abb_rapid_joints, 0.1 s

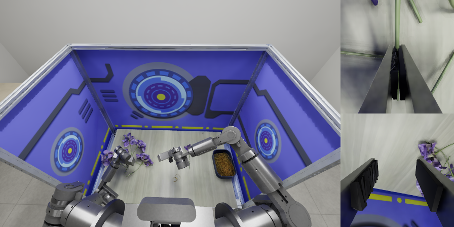R joints 12 108 -38 -79 -89 -53 90, 425 42 237, 30 24 -92, -44 89 9, 41. L joints 62 80 -70 -97 -13 122 -25, 430 390 41, 3 -1 -100, -22 -98 0, 2. Camera -90 -21 1312, 67 3 -75, 3 -100 -2
T_ROB_R: MoveAbsJ [12.4,108.0,-37.9,-78.7,-89.4,-52.6,89.7], vmax, fine, tool0;
T_ROB_R: g_MoveTo 40.5;
T_ROB_L: MoveAbsJ [61.9,80.4,-69.9,-96.7,-12.6,122.3,-24.8], vmax, fine, tool0;
T_ROB_L: g_MoveTo 1.5;

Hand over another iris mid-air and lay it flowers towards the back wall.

T_ROB_R: g_MoveTo 40.2;
T_ROB_L: MoveAbsJ [62.2,81.2,-70.4,-96.7,-11.5,122.4,-24.3], vmax, fine, tool0;
T_ROB_L: g_MoveTo 0.0;
